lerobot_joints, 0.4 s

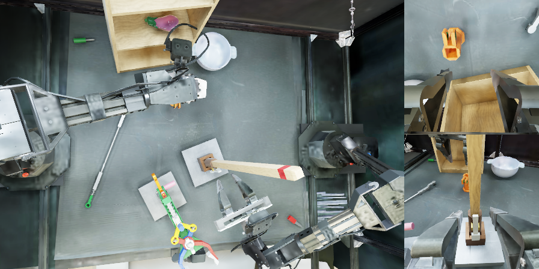R joints 38 25 5 -68 97 125, -80 -45 172, 90 35 -26, 36 -93 0, 34. L joints 18 12 9 15 66 -77, 170 97 111, 25 2 -97, 2 100 2, 51. Camera -4 200 850, 6 -26 -96, -1 -97 26
{"right_j1.pos": 37.8, "right_j2.pos": 25.4, "right_j3.pos": 4.8, "right_j4.pos": -68.2, "right_j5.pos": 96.9, "right_j6.pos": 125.2, "right_grip.pos": 54, "left_j1.pos": 18.4, "left_j2.pos": 11.8, "left_j3.pos": 9.0, "left_j4.pos": 15.2, "left_j5.pos": 66.2, "left_j6.pos": -77.0, "left_grip.pos": 82}

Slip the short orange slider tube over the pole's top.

{"right_j1.pos": 37.8, "right_j2.pos": 25.4, "right_j3.pos": 4.8, "right_j4.pos": -68.2, "right_j5.pos": 96.9, "right_j6.pos": 125.2, "right_grip.pos": 56, "left_j1.pos": 19.4, "left_j2.pos": 11.7, "left_j3.pos": 7.9, "left_j4.pos": 16.0, "left_j5.pos": 66.4, "left_j6.pos": -78.9, "left_grip.pos": 82}
